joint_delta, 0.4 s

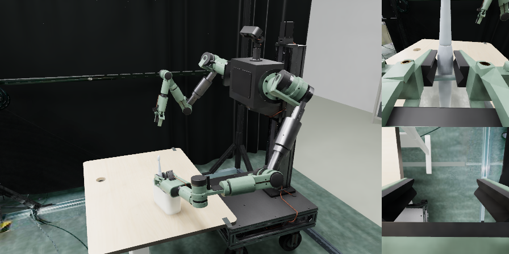R joints 116 -73 -63 -118 26 135 6, 403 -446 126, 25 3 -97, 0 -100 -3, 75. L joints 57 75 -94 -56 -102 76 89, 561 256 132, 19 -97 -16, -98 -19 -1, 22. Camera 835 1415 800, -32 -88 -34, -94 34 0

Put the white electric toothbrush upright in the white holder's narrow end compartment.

L496510482507520511502478
